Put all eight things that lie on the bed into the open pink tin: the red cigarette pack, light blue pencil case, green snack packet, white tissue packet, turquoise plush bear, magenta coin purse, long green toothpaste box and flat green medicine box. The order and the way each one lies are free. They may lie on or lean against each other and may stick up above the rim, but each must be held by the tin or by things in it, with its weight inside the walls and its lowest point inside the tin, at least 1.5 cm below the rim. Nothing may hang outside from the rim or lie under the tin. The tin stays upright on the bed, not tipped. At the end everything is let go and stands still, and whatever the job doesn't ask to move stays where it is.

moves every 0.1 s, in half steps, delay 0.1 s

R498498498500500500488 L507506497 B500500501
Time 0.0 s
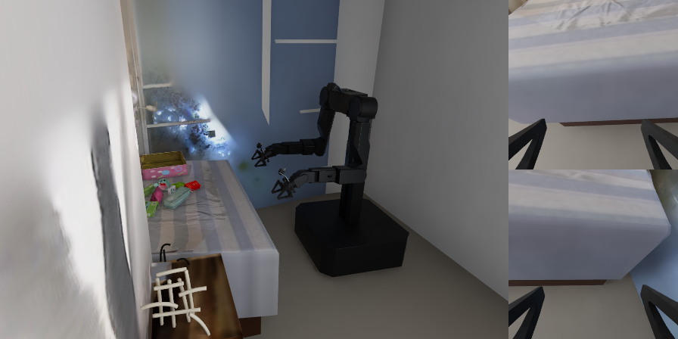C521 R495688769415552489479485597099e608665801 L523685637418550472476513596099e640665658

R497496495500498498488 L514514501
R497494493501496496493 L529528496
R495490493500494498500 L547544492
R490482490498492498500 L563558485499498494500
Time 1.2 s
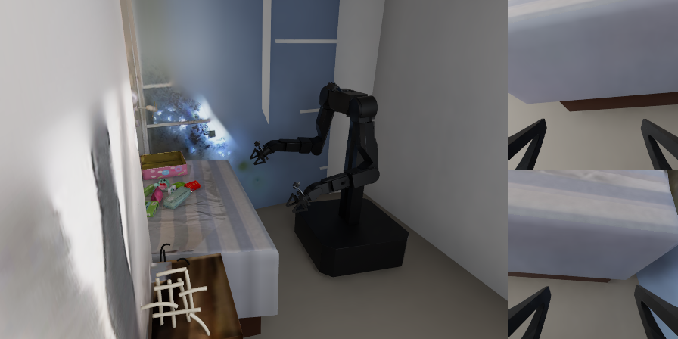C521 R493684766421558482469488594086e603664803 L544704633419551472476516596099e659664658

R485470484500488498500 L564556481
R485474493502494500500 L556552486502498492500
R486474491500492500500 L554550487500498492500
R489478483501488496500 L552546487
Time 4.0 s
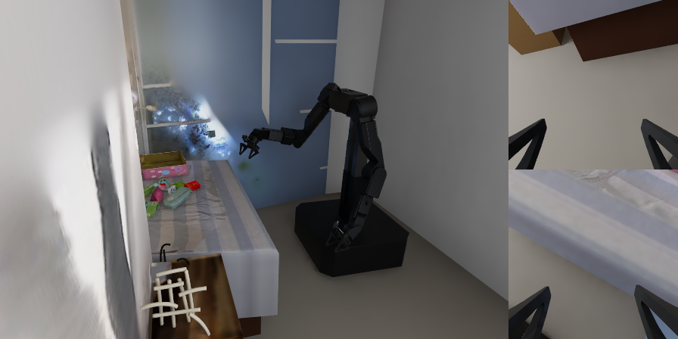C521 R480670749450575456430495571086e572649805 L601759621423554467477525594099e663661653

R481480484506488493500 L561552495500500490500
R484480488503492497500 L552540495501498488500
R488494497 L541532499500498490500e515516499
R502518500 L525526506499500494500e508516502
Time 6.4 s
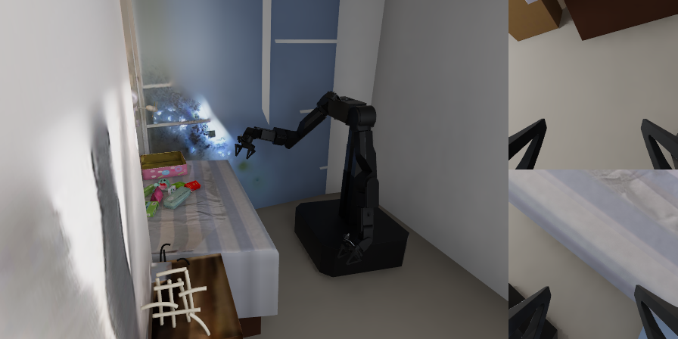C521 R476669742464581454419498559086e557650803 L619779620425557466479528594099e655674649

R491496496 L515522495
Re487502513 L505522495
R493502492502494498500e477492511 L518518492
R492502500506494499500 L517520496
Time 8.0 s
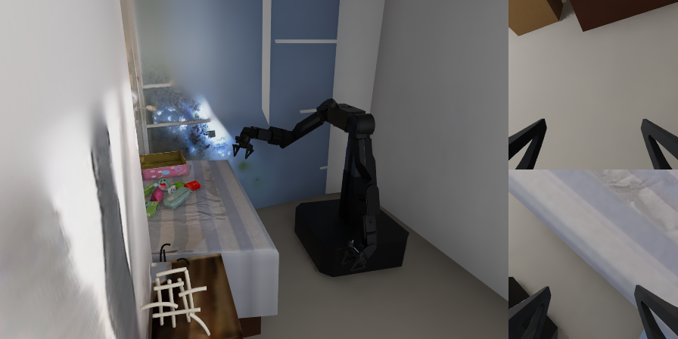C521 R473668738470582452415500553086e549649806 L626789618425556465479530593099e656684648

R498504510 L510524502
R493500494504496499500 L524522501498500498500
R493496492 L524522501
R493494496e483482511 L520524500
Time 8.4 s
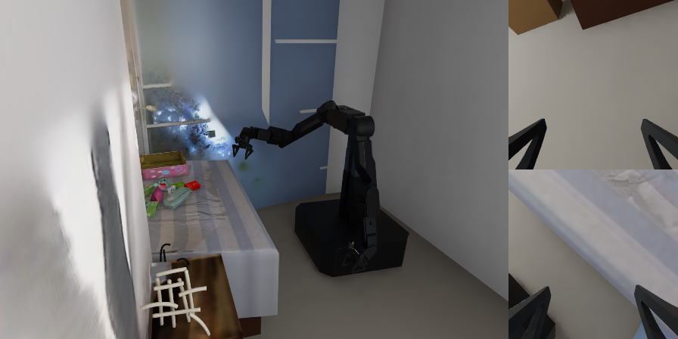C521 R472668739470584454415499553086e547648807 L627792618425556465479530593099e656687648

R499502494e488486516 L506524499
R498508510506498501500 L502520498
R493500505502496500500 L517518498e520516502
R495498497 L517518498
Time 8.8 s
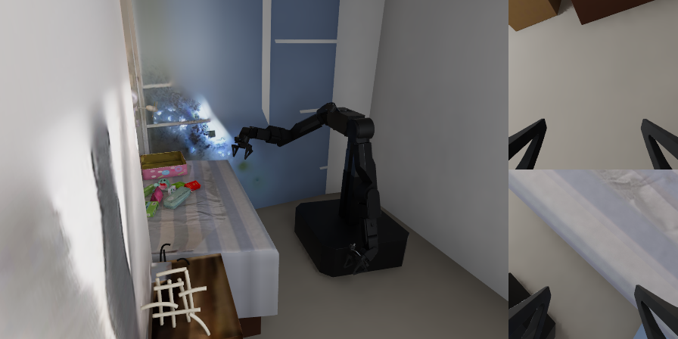C521 R472668738471584453415500552086e545646809 L629795619426557465479530593099e658690648

R495496497e486486507 L513518497
Re489486512 L499518496
R496506509 L493516496
R490500506504498501500 L511514496498498500500
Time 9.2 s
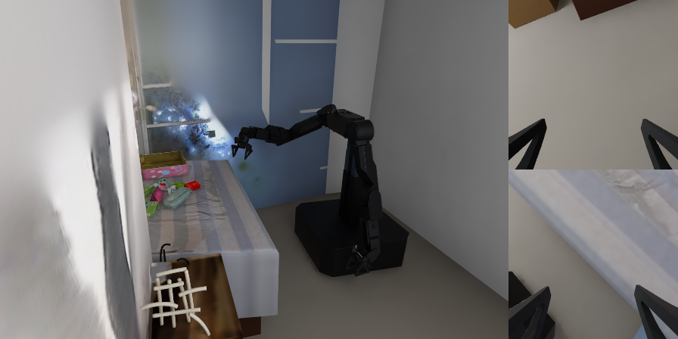C521 R472668736473584453413500550086e543645809 L632797619426558465480530593099e660693648

R494498499 L511516496
R495496497 L509518498
Re490486510 L507520497
R501502496e491482512 L505518497
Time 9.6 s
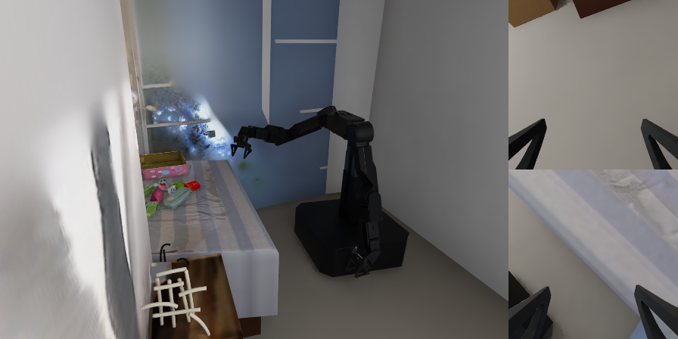C521 R471667738472584454414499550086e542645809 L633800619426558465480531593099e660695648

R492500507506496499500 L521516496
R492498508 L517516496
R491500502 L515520495
R498506502 L503520497
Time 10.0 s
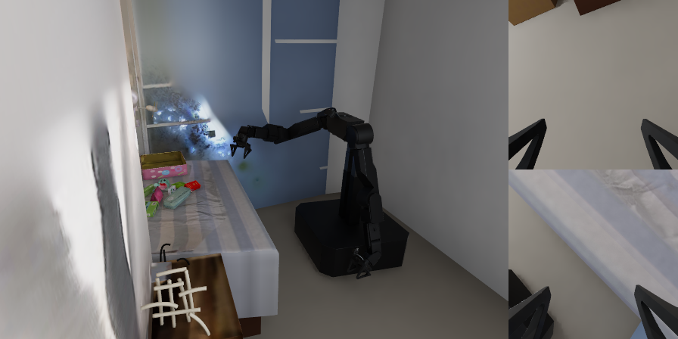C521 R470667737474584453413500549086e540642810 L635802618426558465480531593099e661698648

R500506500e494488509 L498520498e512518503
Re494478511 L498514498e510514502
R490498506507498504500 L514510503
R492496507 L514514503
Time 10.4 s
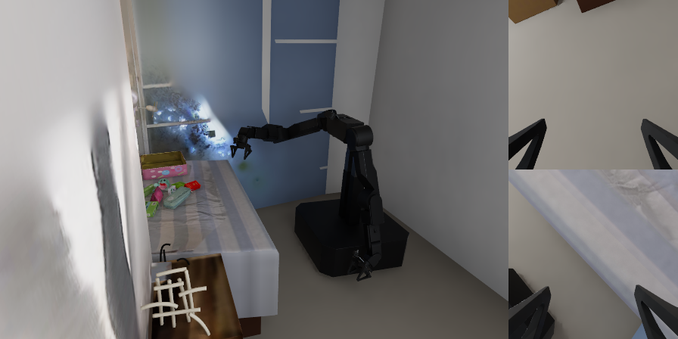C521 R471668735475585453412501548086e539641810 L635805617427557463479532592099e663700648

R496496501 L514520503
L506524501
R497502497502498498500e492484500 L514522501498502498500
R495500497e492478500 L514520501
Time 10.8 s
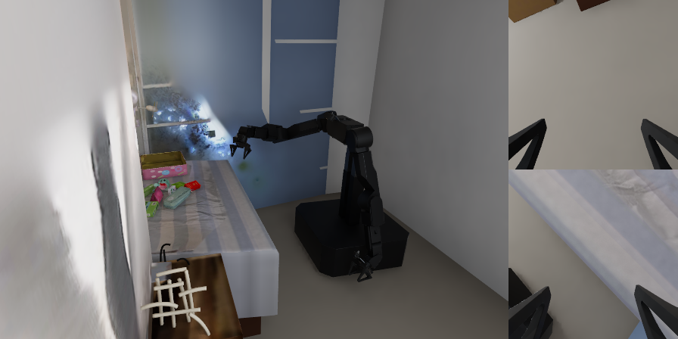C521 R471667735475585453412500547086e539640810 L637807618426557464479531593099e663702648

R490500508 L512522501
R493504515 L510520502
R494506509502500498500 L518520502
R495502505 L516520501
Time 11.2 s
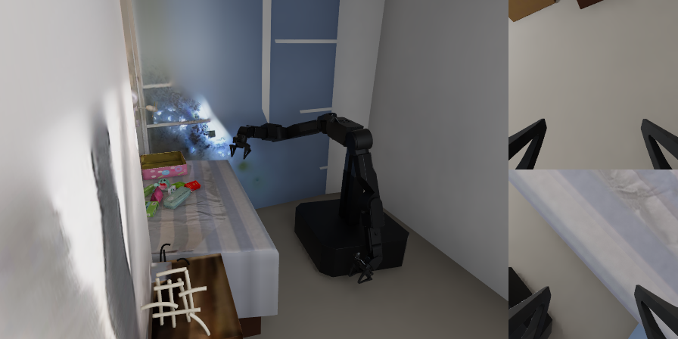C521 R470667734476585454411500546086e537638810 L638809618426557464479532592099e664705648

R493498503e495482503 L514520501
Re497480505 L506518501
R492502508 L508518502
R492500510 L508520502e514516503
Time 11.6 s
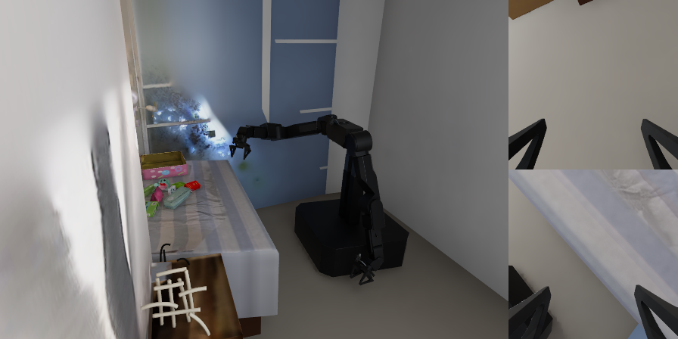C521 R470667733477585454411500545086e537637809 L640812617426557464479532592099e665707648

R492502507500500498500 L514522501e518518502
R495502503 L508518502
R493502503e497486497 L499522504
R497502497502498500500e495482495 L496522501
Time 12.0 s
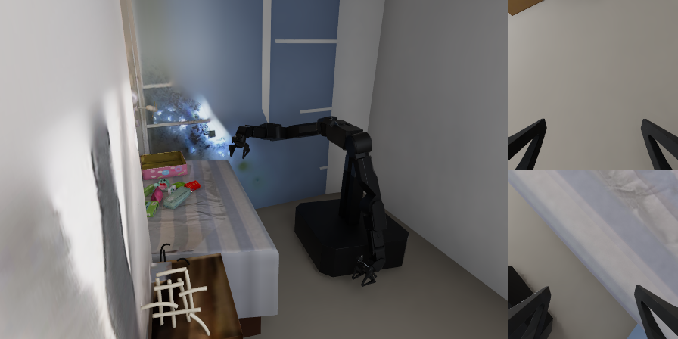C521 R469667734477585453411501545086e536637809 L643814618427558463479532592099e667710649

R493500505506498501500 L500522500
R492502508 L500516500
R495510505 L502516500
R498506502502498498500 L506520501501500496500
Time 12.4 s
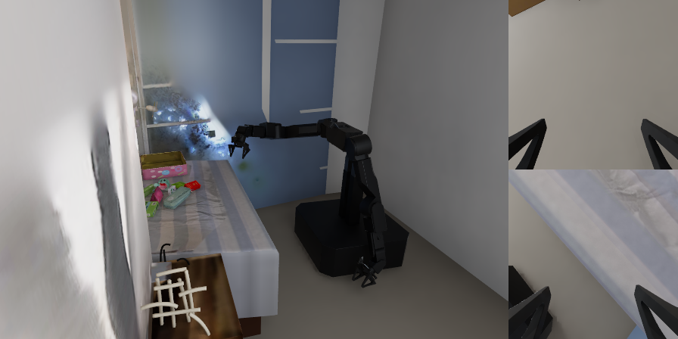C521 R468666734477586454411501545086e536635809 L644816618427558463479532592099e667712648

R496502499 L498520500
R495498497e497482493 L496516499
R499498494e499482496 L494512499
R497500503 L494508501
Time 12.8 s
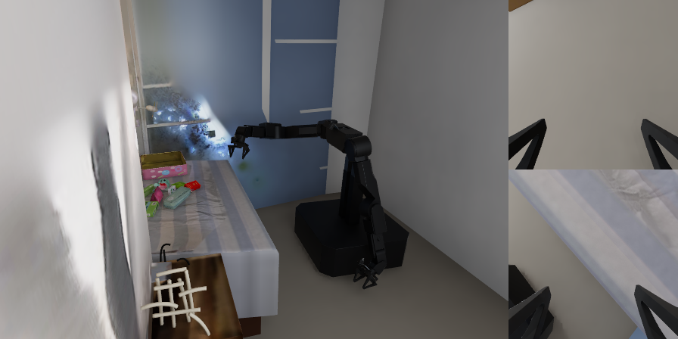C521 R468667733479586453410502544086e535634808 L646819618428558463479532592099e666714648

L492504500
R497500503 L490502500
R497500505 L489502502
R497500505 L490502500
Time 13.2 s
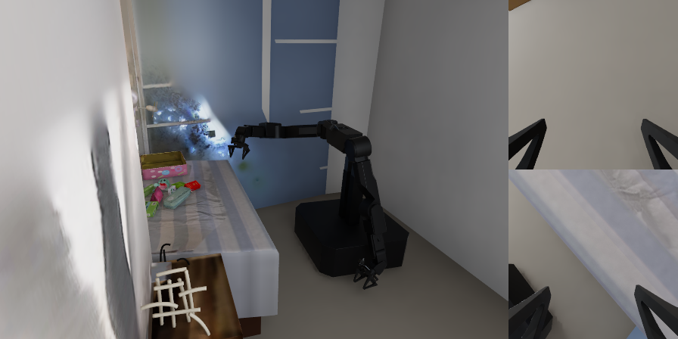C521 R468667733479586454410501543086e535634808 L646819618428559463479532592099e666715648

R497500505 L489504502
R497500503 L489504502
L489504502
L489502502
L489502502
L492502500
L492502500
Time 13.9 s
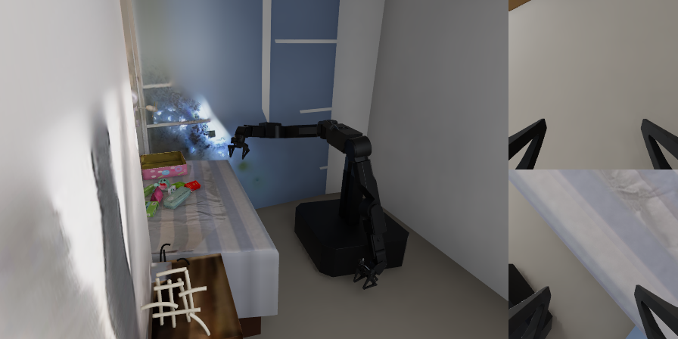C521 R468667733479586454410501544086e535633808 L646819618428558463479532592099e666715648

L492502500
L492502500
L494502501
L494502501
L496502501
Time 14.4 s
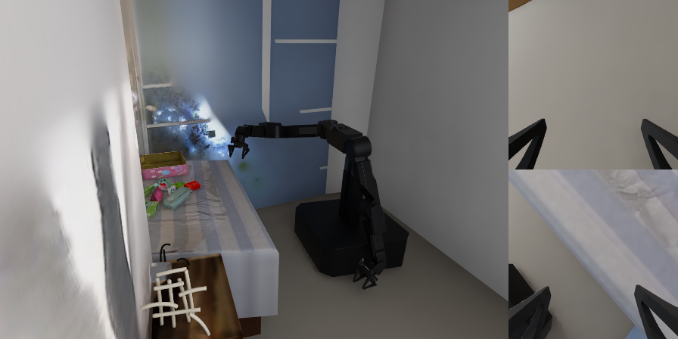C521 R468667733478586454410501544086e535633808 L645819618427558463479532592099e665715648

hold
L498502502
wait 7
B505501500
B510501501
B515502501
B518502501
B520503501
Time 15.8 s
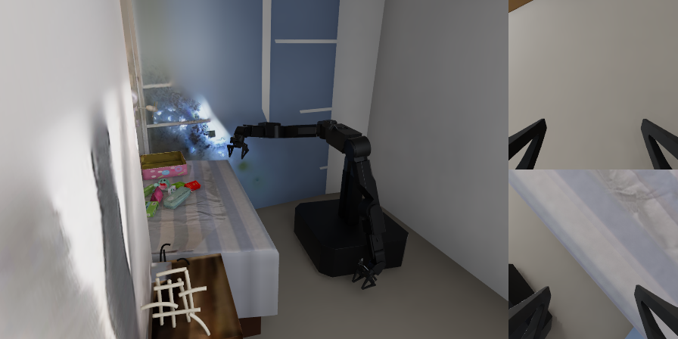C521 R466667733478586454410501544086e534633807 L643819617427558464479532592099e664715647

B520503501
B520504501
B520504501
B520504501
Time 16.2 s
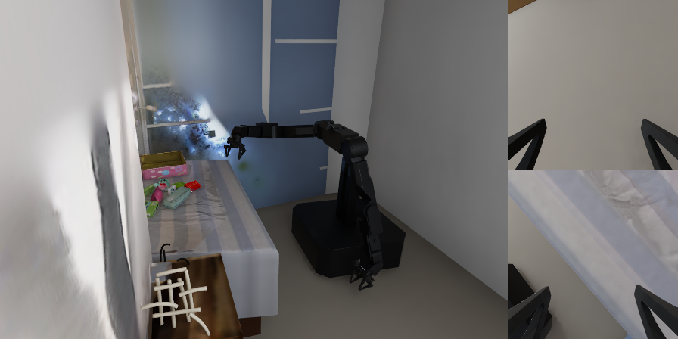C521 R462667731478586454410501544086e529633805 L639819616427558463479532592099e659715646

B520504501
B520503501
B520503501
B520503502
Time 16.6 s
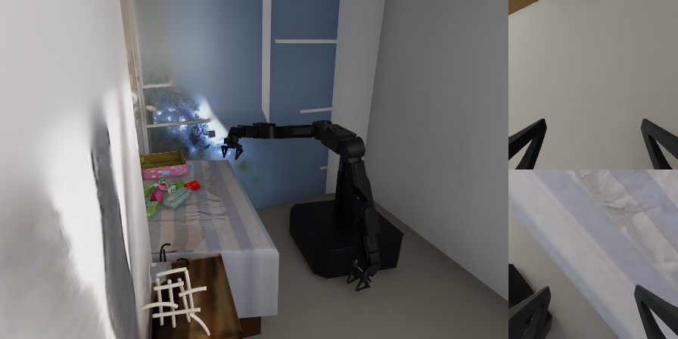C521 R457667729478586454410501544086e524633804 L634819614427558463479532592099e655715644

B520504502
B521504501
B521504501
B521504501
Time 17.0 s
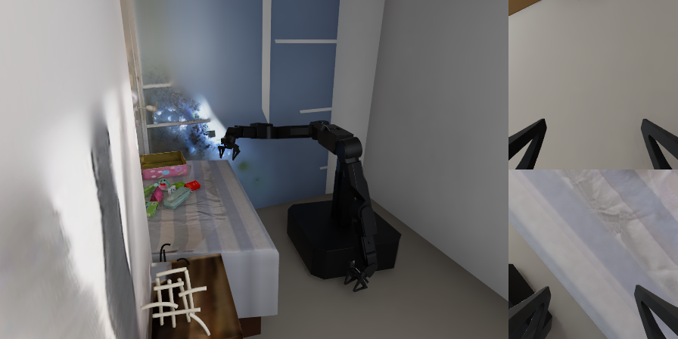C521 R452667727479586454410501543086e520633802 L630819612427558463479532592099e650715643

B520503501
B520503501
B520503501
B520504501
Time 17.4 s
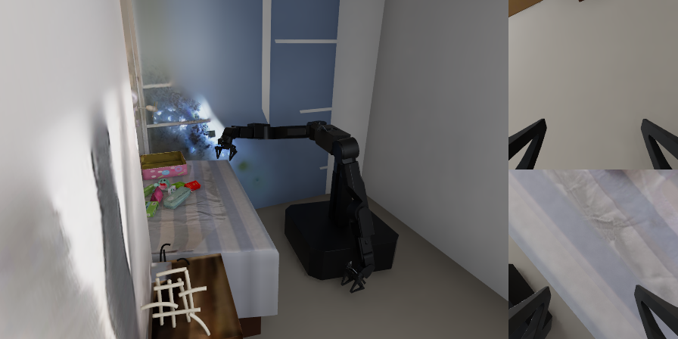C521 R448667725479586454410501543086e515633800 L625819611427558463479532592099e646715641

B520504502
B520504501
B520504501
B520503501
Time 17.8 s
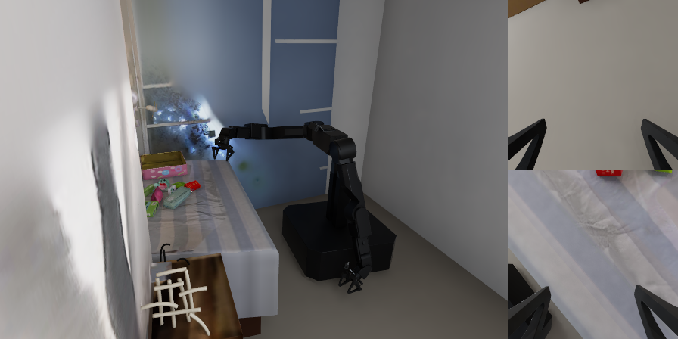C521 R443667723479586454410501543086e510633798 L621819609428558463479532592099e641715639

B520503501
B520503502
B520504502
B520504501
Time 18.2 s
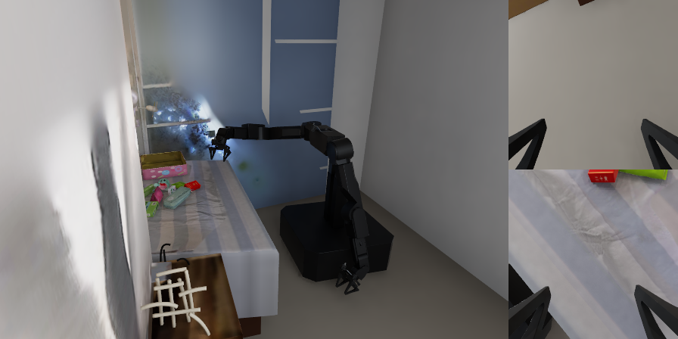C521 R438667721479586454410501543086e505633796 L617819607428558463479532592099e637715638

B520504501
B521504501
B521503501
B521503501
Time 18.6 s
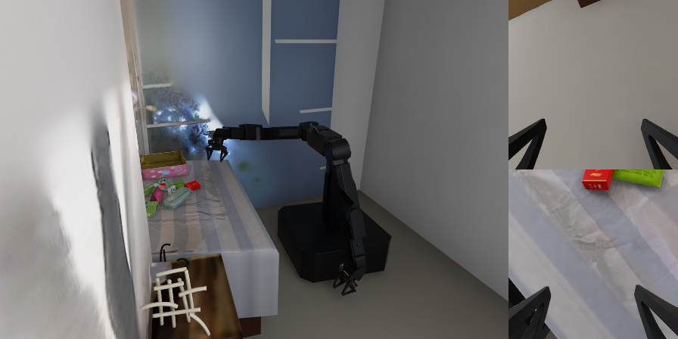C521 R434667719479586454410501543086e501633794 L612819605428558463478532592099e633715636

B520503501
B520504501
B520504501
B520504501
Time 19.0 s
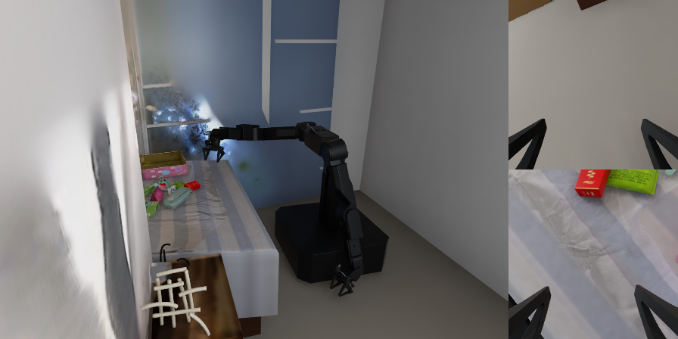C521 R429667717479586454410501543086e496633792 L608819604428558463478532592099e628715634

B520504502
B520504502
B520504501
B520503501
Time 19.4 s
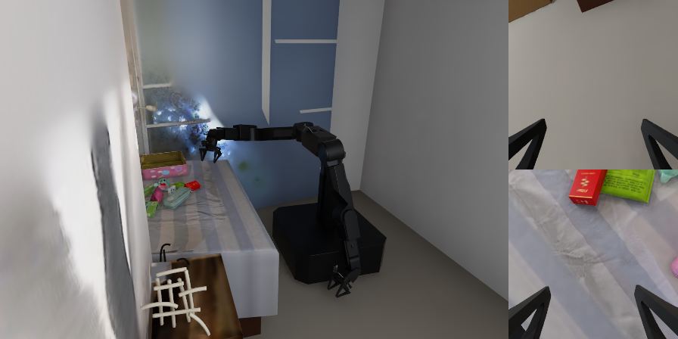C521 R425667715479586454409501542086e491633790 L604819602428558462478532592099e624715632

B520503501
B520503501
B521503501
B521504501
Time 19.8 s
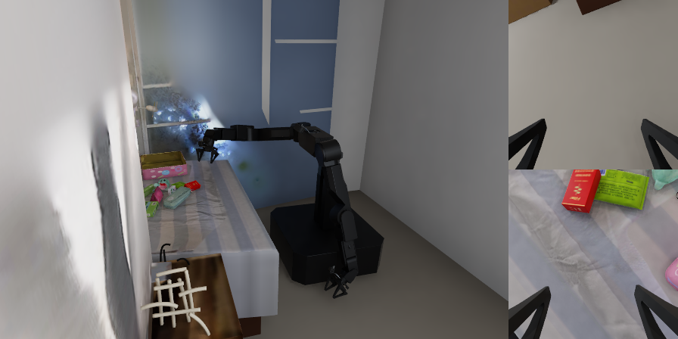C521 R420667713479586454409501542086e486633788 L599819600428558462478532592099e619715631

B521504501
B520504502
B520504502
B520504501
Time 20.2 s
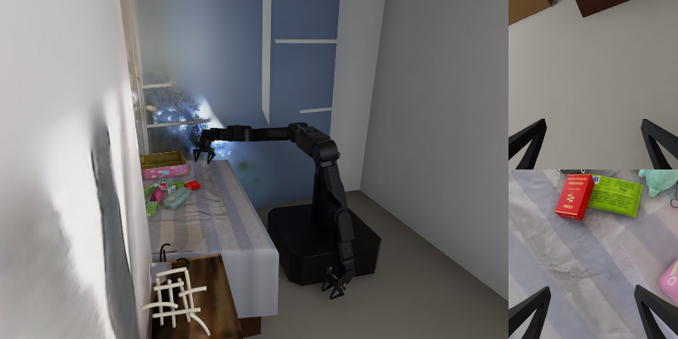C521 R415667711479586454409501542086e482633786 L595819598428558462478532592099e615715629

B520503501
B520503501
B520503501
B520504501
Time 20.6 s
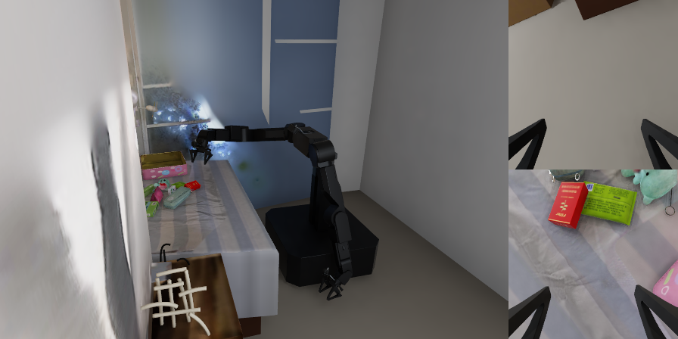C521 R411667709479586454409501542086e477633784 L590819597428558462478532592099e610715627

B520504501
B520504501
B520504501
B520503502
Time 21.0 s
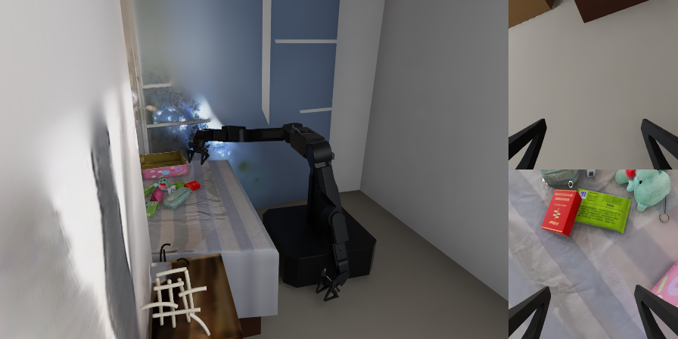C521 R406667707479586454409501542086e472633782 L586819595428558462477532592099e606715626

B520503502
B520503501
B521504501
B521504501
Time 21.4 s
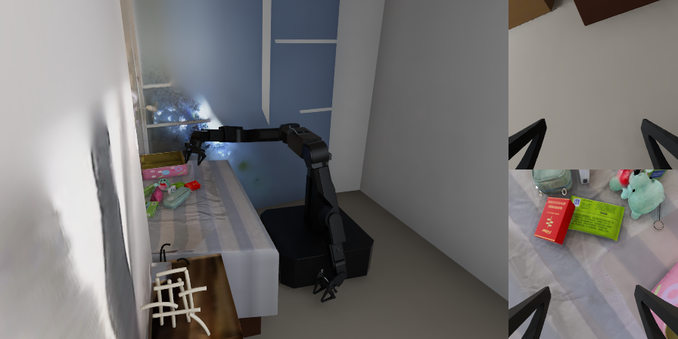C521 R402667705479586454409501542086e467633781 L582819593428558462477532592099e602715624

B521504501
B520504501
B520503501
B520503501
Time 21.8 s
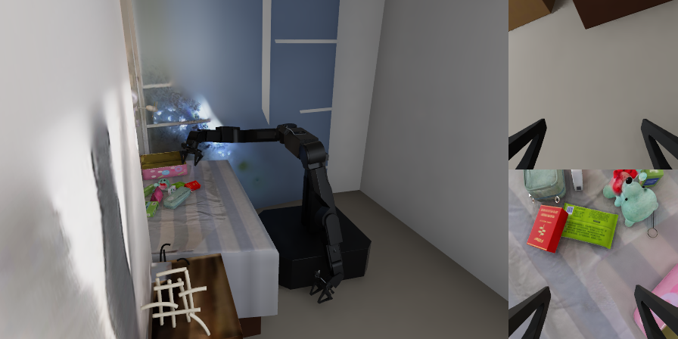C521 R397667703480586454409501542086e463633778 L577819591428558462477532592099e597715622

B520503502
B520504502
B520504501
B520504501
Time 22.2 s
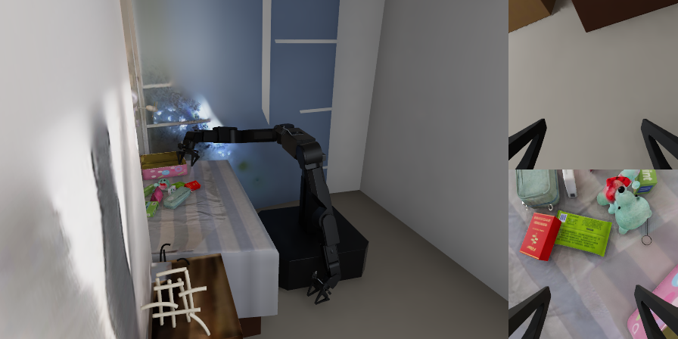C521 R393667700480586454409501541086e458633777 L573819590428558461477532592099e593715620

B520504501
B520503501
B520503501
B520503501
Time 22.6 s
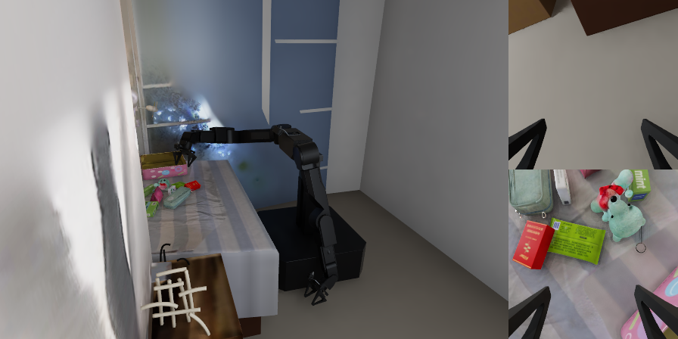C521 R388667698480586454409501541086e453633775 L568819588428558461477532592099e588715619

B520504501
B520504501
B521504501
B521504502
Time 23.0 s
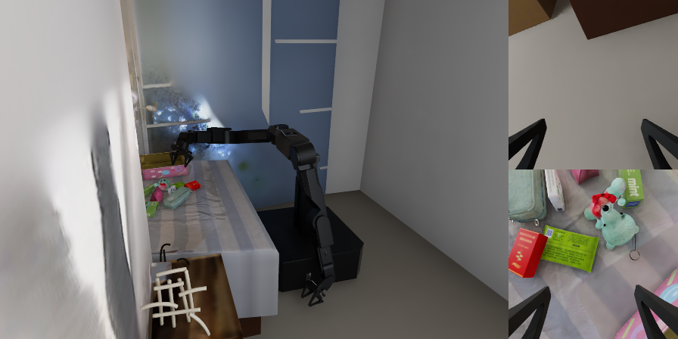C521 R384667696480586454409501541086e449633773 L564819586428558461477532592099e584715617

B521503502
B520503502
B520503501
B520504501
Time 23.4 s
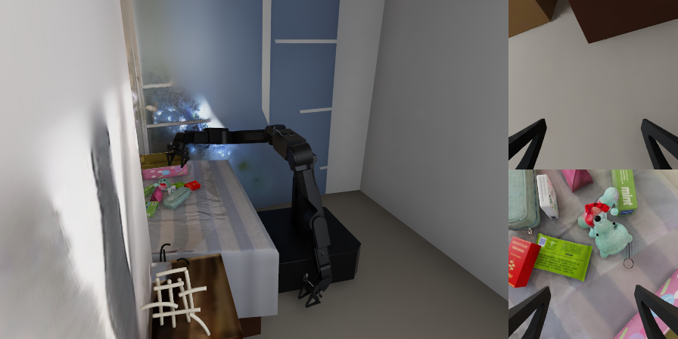C521 R379667694480586454409501541086e444633770 L560819584429558461476532592099e579715615

B520504501
B520504501
B520504501
B520503501
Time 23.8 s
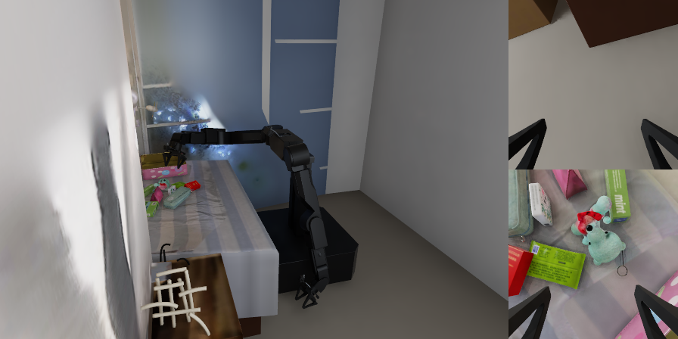C521 R374667692480586454409501541086e439633768 L555819582429558461476532592099e575715613

B515503501
B511502501
B506502500
hold
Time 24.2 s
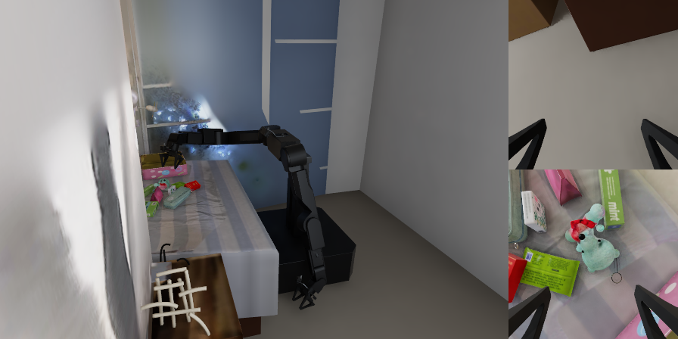C521 R371667690480586454409501541086e436633767 L552819581429558461476532592099e571715612

hold
hold
R496506499
R492510498
R481522495502496501500
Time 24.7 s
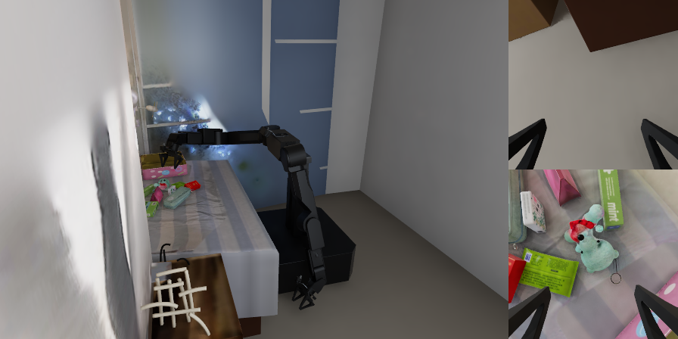C521 R370667690480586453409501541086e435633766 L552819581429558461476532592099e571715612

R474534487
R471550478502498499500
R475558475501498498500
R485548486
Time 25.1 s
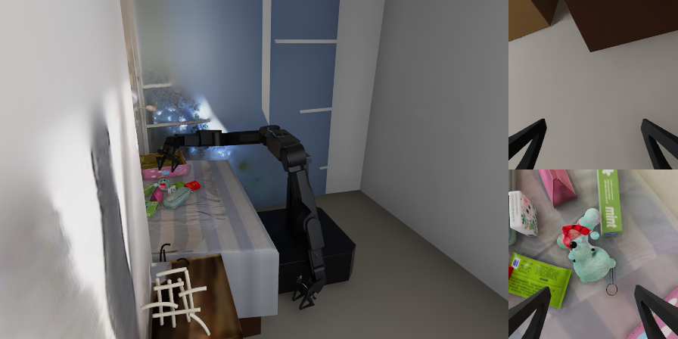C521 R366672687481586452407500537086e434633760 L552819581429558461476532592099e571715612

R491548487
R493554486
R496562483
R502554484
